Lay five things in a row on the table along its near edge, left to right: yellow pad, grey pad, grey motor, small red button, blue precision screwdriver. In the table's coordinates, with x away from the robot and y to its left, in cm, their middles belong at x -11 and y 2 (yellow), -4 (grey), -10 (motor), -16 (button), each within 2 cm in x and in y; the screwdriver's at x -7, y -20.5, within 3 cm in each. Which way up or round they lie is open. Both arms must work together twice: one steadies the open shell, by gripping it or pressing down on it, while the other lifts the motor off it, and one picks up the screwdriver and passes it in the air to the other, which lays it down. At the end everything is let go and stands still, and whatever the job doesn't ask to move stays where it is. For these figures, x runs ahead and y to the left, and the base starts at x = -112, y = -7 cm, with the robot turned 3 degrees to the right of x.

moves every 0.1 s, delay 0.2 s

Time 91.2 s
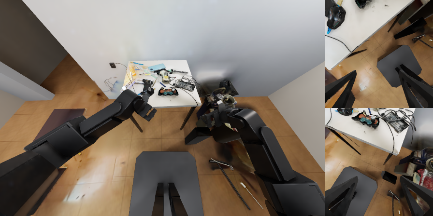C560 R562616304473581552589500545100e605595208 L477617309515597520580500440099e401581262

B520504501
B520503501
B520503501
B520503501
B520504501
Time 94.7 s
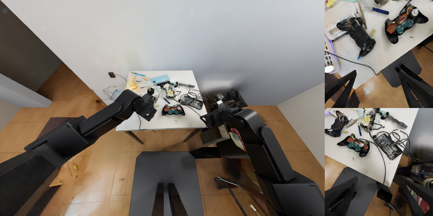C560 R563616307473581552589500546100e607595211 L478617311515597520581500441099e403581263

B521504501
B521504501
B521504501
B520504500
B515503500
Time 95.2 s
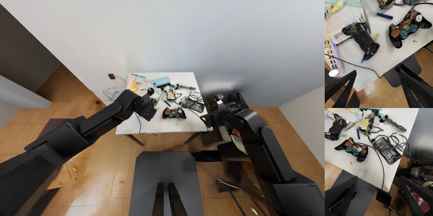C560 R561609311471581551587500549100e607589216 L475610312514597521582500443099e402575263

B510503500
B506502500
hold
hold
hold
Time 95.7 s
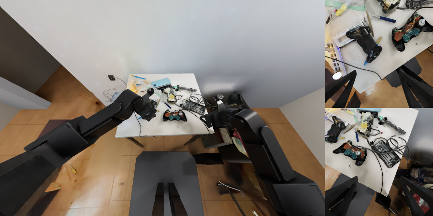C560 R559616307472581552588500547100e603595212 L473616310515597520581500441099e399581262

hold
R486506503498498498482 L507503498504498498492
R473512506495497497482 L514507497508496496492
R462513510495496498491 L520512488508496494495e507510493
R473509508497498500500 L519513483502499495500e505504498
R475512505496497500482e492505519 L517509485504500497490
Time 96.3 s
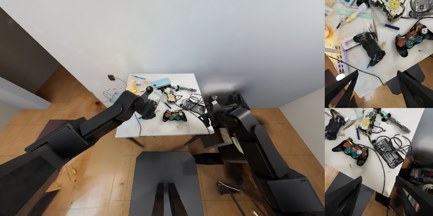C560 R554618307474584548587498550080e601597215 L474617313516594531585503447091e399582261

R472515506494497497481e490505525 L518507492508497496490
R464517509494495496490 L524512485507497494495
R475510507497497499500 L521511484503499495500
R472512505495498500482 L518511485503499495492
R471515506494497497482 L518509491508496495492e512513489
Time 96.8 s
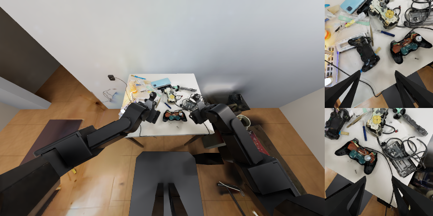C560 R540623310475588541584499554061e594601226 L481621310519588544588505452080e403587258

R463515510494496498491e482504531 L523514485506496494494e517517485
R472510507496497500500e491500524 L520513484502499496500
R489506503 L516515487504497496490
R498504501 L518514490508495495491
R499502501 L521519484504496495495
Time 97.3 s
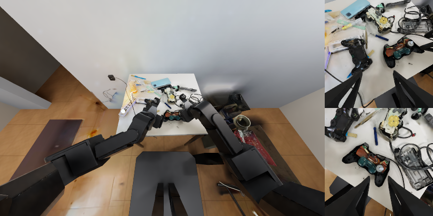C560 R528628313476591533581500559042e588603236 L488623308523579557591504458070e408593252

R499502501e507495506 L516515486
Re508494508 L510511491502498499491
R501501501 L510508494504497498491
L514513487501498497495
L512512488501499498500
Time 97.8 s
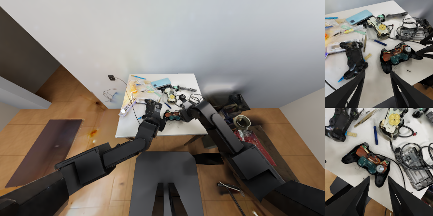C560 R528629313476592533581500558042e589602237 L493626307524570568594503465056e413598246

L510510491502498498500
Re510493508 L510509492502498498500
Re512492509 L512510489501499498500
R504500500 L509508491
L506507491
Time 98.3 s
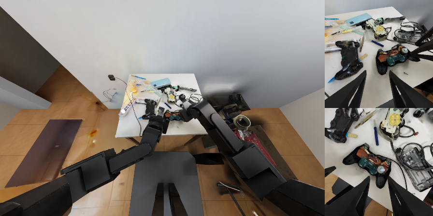C560 R527629313476592532581501558042e590601239 L497628306524564573595501468053e417601242

L505505493
L504504493
L504505493
L504504493
L504504494
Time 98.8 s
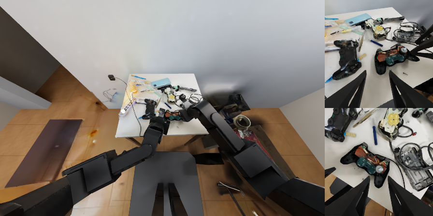C560 R528629313476592532581500558042e592600240 L497629305524564573595501468053e418602241

L502501498
hold
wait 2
R499507504 L502509502
R498513506 L503517504500499500500
R498517506 L502522504
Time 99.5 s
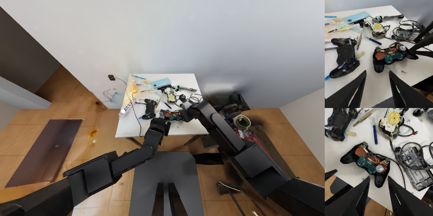C560 R528630313476591533581501558042e592600240 L499630304524564573595500468053e419602240

R498515506 L501518503
R498509505 L500510503
R497507504e501497508 L499508504
R495506504e500497509 L499507505
R496507504 L498508505
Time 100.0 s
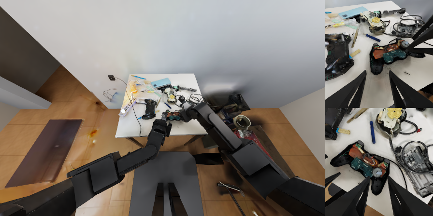C560 R528635315476592532582501558042e592600241 L501638305524564573595501468053e422603240

R501508504 L498507505
R500508504 L499506505
R498507504 L499506505
R497505503 L498504505
R498503502 L498502504
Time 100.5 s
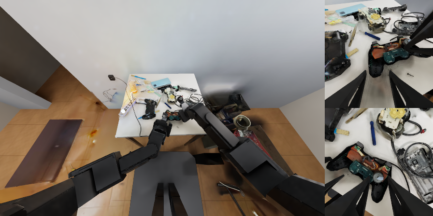C560 R527638316476591533581501558042e592600243 L501641306524564573595501467053e423604240

R498500502 L498499504
R498500502 L499498503
R498499502 L499498503
R498500502 L498498504
R498499501 L499498503
R497499501 L499498503
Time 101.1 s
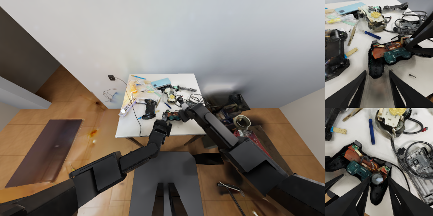C560 R527640317477592532582500558042e592600243 L501643306524564573595501468053e423604240

R497499501 L499498502
L500498502
L500498501
hold
R500499500500500500495 L500499500501500500495
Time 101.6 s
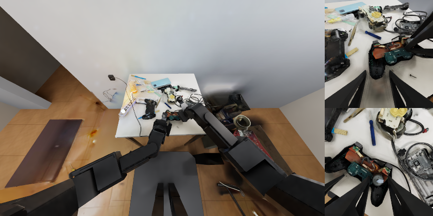C560 R527640317476592532581501558042e591600243 L501643306524564573595501468053e423604240

R500499500500500500495 L500499501501500500495
R500499500500500500492 L500500500500500500492
R500499500500500500492 L499500500500500500492
R500499500501500500492 L500500500500500500492
R500499500500500500492 L499499500500500500492
R500499499500500500492 L500499500500500500492
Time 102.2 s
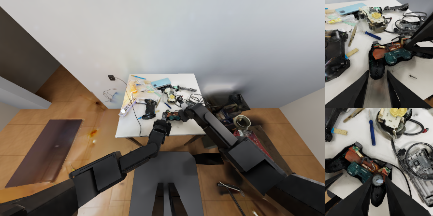C560 R527640317476592532581501558030e591600243 L501642307524564573595501468042e423604240

R499499499500500500492 L499500500500500500492
R500499499500500500492 L500499500500500500492
R499499499500500500492 L500500500500500500495
R500499499500500500495 L500499500500500500495
R499499499500500500495 L500500500500500500506
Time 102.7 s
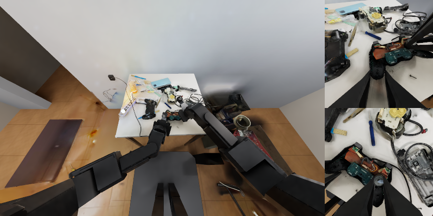C560 R527640317477592533582500558018e591600243 L501642307524564573595500468032e423604240

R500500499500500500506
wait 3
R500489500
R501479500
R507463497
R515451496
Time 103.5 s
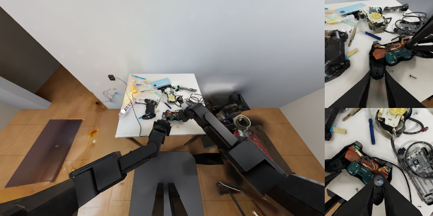C560 R527639316478592531582500558018e592600243 L501642307524564573595500468032e423604240

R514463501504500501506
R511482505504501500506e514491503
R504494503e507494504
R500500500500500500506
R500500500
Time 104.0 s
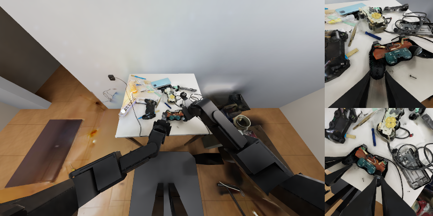C560 R529627314477592532582500558009e595598243 L501642307524564573595500468032e423604240

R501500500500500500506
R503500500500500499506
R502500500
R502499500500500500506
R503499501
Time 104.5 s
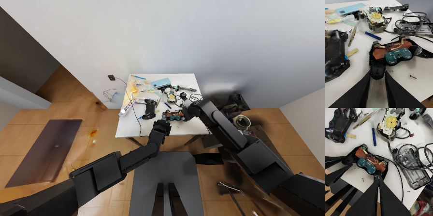C560 R529627314477592532581500558002e595598244 L501642307524564573595500468032e423604240

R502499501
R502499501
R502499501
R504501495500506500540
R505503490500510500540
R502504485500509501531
